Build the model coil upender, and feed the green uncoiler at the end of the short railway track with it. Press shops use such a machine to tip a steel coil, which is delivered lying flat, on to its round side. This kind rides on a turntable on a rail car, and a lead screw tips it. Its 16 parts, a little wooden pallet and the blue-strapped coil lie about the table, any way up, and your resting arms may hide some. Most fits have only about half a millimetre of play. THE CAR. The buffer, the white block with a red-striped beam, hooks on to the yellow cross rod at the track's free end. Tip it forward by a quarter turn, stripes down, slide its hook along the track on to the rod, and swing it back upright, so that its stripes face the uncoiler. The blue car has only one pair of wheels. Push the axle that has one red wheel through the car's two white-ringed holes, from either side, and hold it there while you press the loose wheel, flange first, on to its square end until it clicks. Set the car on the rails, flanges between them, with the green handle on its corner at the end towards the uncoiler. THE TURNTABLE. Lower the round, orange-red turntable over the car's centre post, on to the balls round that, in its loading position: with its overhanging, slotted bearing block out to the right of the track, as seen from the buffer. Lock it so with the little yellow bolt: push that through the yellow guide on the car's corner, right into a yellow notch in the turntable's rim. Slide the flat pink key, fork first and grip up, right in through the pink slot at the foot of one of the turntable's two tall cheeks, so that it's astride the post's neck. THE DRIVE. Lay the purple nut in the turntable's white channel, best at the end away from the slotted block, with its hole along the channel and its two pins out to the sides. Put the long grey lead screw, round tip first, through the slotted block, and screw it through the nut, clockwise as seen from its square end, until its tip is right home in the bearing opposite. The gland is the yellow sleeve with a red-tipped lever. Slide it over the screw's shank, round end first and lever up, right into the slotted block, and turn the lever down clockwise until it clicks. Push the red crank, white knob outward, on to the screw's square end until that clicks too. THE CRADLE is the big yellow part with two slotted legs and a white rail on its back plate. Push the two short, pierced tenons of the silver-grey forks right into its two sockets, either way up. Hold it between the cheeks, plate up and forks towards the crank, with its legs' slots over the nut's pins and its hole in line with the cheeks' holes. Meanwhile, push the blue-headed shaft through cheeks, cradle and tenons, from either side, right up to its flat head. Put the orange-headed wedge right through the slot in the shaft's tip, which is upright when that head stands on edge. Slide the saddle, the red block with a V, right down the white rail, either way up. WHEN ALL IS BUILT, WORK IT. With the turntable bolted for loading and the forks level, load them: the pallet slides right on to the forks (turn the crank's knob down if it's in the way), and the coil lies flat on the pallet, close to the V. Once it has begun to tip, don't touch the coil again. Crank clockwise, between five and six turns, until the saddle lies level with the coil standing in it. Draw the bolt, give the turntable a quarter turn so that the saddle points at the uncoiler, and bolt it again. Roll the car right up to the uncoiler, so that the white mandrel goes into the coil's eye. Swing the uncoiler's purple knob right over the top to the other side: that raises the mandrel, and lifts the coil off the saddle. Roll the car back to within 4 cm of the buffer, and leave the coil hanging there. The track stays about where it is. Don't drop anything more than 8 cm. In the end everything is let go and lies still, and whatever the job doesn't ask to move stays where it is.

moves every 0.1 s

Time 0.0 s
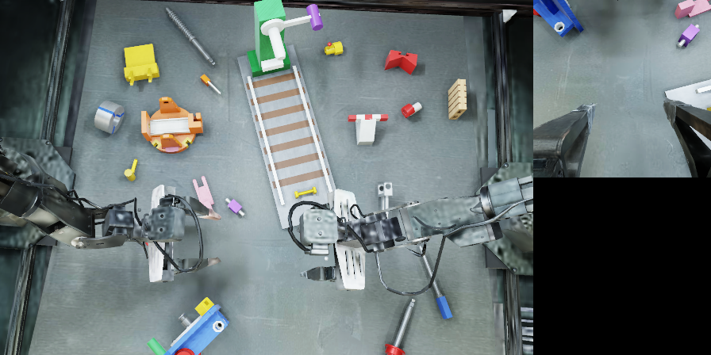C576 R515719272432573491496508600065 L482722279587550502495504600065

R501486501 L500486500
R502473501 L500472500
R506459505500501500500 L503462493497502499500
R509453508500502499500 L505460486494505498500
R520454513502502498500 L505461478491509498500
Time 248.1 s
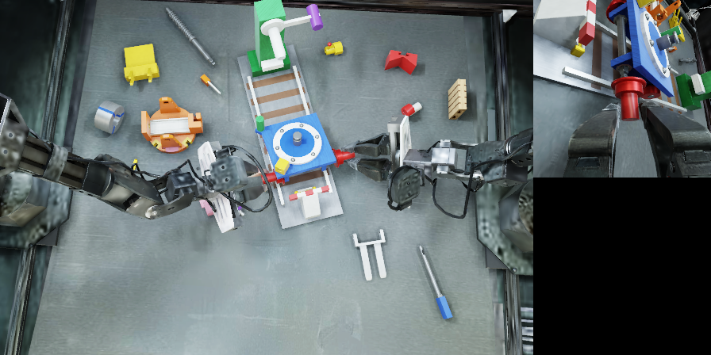C576 R535727318410540517483432571016 L504726307583546530469496595016

R499502498
R500503498
R500502498
R500503498
R500502498
R500503498
R500502498
R500503498
R500502498
R500502498
R500503498
R500502498
R500502498
R500502498
R500503498
R500503498
R500502499
R499502498
R500502499
R500502499
R500502499
hold
hold
R500502499
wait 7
R499500499
R498500499
R497500499
R497500499
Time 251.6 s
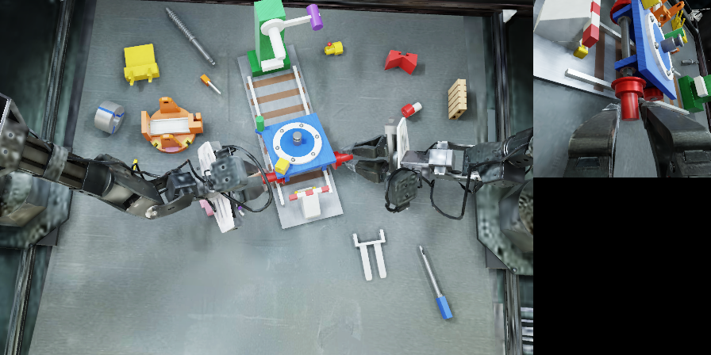C576 R534728317410541516482432571016 L504726307583546530469496595016

R497500499
R497500499
R498500499
hold
hold
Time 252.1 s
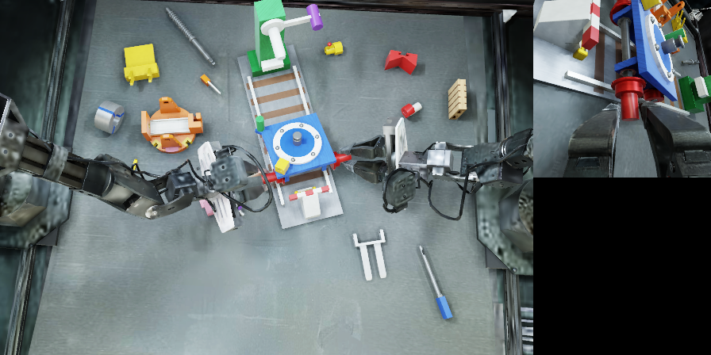C576 R534728317410541517482432571016 L504726307583546530468496595016

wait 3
R498499499501499500490
R498498498 L501499501
R497497497501498501490 L502498501
R496496496501497502490 L502497501500500499490
R496496496496497501490 L502497502
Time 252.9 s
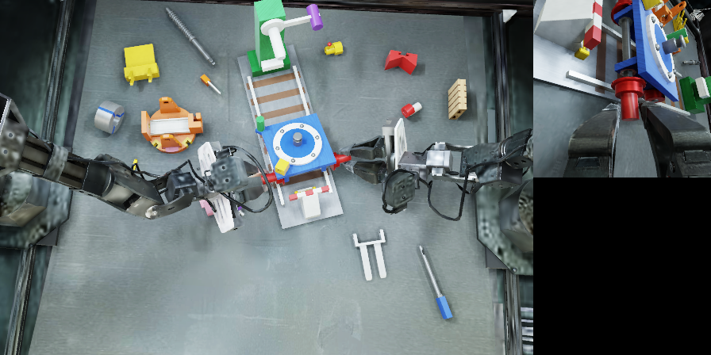C576 R534728317411542516481432571016 L504726306583547530469495595016

R496496496492498499490 L502497502
R496496496490498498490 L502497502
R496495497490498498490 L502496502
R496494497490498499490 L502496502
R496493498490498499490 L502498502
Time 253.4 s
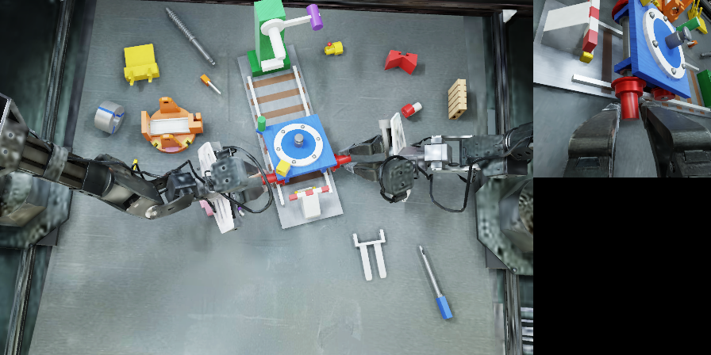C576 R534729316413548509478446582016 L504726306583547529469495595015

R496493499490498499490 L502497502
R495493499491498499490 L502497503
R496493499491498499490 L502497503
R495493499490498499490 L502497502
R495492500490498499490 L502497502
